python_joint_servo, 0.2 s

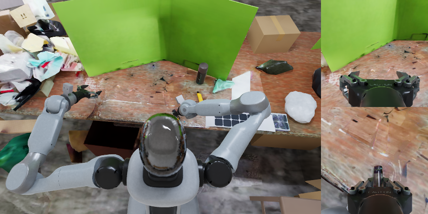R joints -139 -53 81 106 126 -20 34, 492 -83 720, 36 18 -92, 46 -89 0, 26. L joints 101 -9 -75 -100 -71 34 24, 540 436 956, 76 -33 -56, -40 -92 -1, 101. Camera -161 -5 1913, 51 2 -86, 2 -100 -1
right.servo_j([-2.424, -0.929, 1.410, 1.859, 2.202, -0.348, 0.591])
right.gripper.move(0.026)
left.servo_j([1.770, -0.157, -1.313, -1.744, -1.231, 0.585, 0.416])
left.gripper.move(0.101)

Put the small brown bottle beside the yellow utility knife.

right.servo_j([-2.359, -0.904, 1.432, 1.896, 2.247, -0.390, 0.609])
right.gripper.move(0.000)
